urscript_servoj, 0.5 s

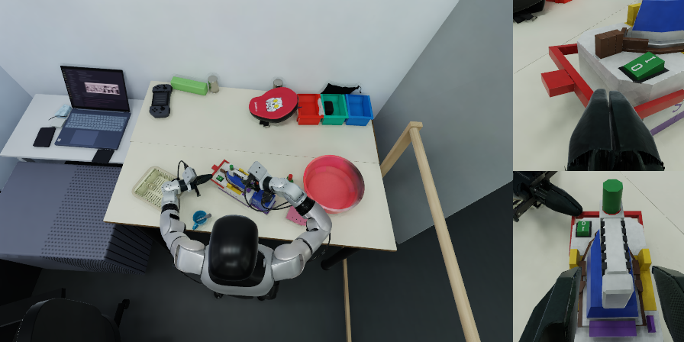R joints -54 -47 36 -15 67 52 9, 332 4 166, 44 75 -49, 87 -50 1, 45. L joints -36 40 -17 56 -35 -19 -74, 366 163 77, 50 -85 -17, -86 -51 0, 0. Camera -127 -45 1083, 47 1 -88, 6 -100 2
servoj([-0.9511, -0.8174, 0.6206, -0.2539, 1.1721, 0.9078, 0.1612]) # right
rq_move(113) # right
servoj([-0.6198, 0.6941, -0.2943, 0.9808, -0.6073, -0.3245, -1.2937]) # left
rq_move(255) # left

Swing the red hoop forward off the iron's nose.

rq_move(109) # right
servoj([-0.6358, 0.6894, -0.3016, 0.9977, -0.6060, -0.3300, -1.3050]) # left
